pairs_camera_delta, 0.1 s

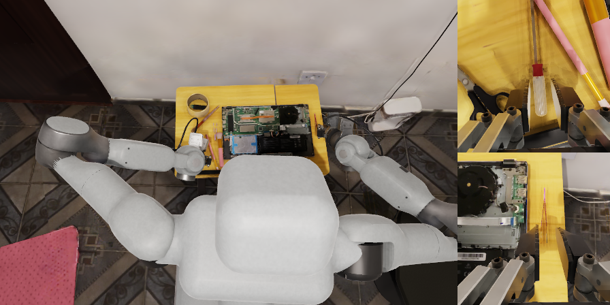R 356 -102 1301, -3 -30 95, 100 -4 2, 20. L -103 28 1323, 5 3 100, 98 19 -6, 20. Camera 1285, 0 -30 -95

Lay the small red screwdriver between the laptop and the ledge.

R: grip=+1 | L: position x=-2 y=+1 z=+3 rotation rx=+0.0 ry=+0.0 rz=-0.1 grip=-20
